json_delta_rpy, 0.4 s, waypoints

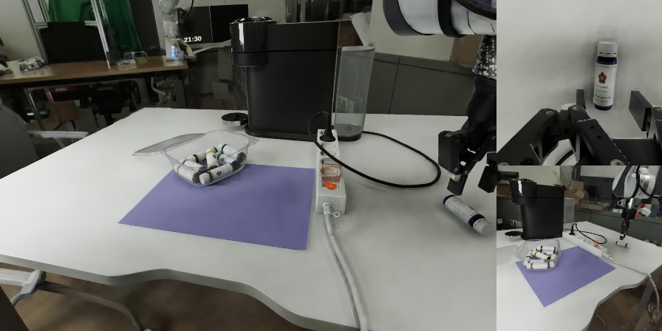R 534 -452 58, 0 0 -100, -39 92 0, 49. Camera 74 -239 306, 84 28 -46, 30 -95 -5

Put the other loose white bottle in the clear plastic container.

{"arm": {"position": {"x": -5.0, "y": 2.7, "z": -43.2}, "grip": 0.56}}
